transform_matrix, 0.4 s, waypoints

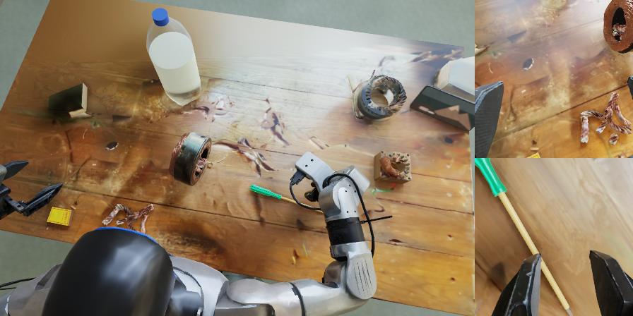R 263 -269 50, 7 21 -97, 80 -59 -7, 32. L 163 278 239, 74 -32 -59, -38 -92 2, 82. Camera 85 -111 797, 30 5 -95, 16 -99 0
right matrix: 0.589 0.805 0.072 0.263 0.779 -0.590 0.212 -0.269 0.214 -0.069 -0.975 0.050; gripper: 0.032
left matrix: 0.557 -0.380 0.738 0.163 -0.209 -0.925 -0.319 0.278 0.804 0.023 -0.594 0.239; gripper: 0.082

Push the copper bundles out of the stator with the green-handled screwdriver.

right matrix: 0.167 0.985 0.051 0.225 0.918 -0.174 0.355 -0.307 0.359 -0.013 -0.933 0.047
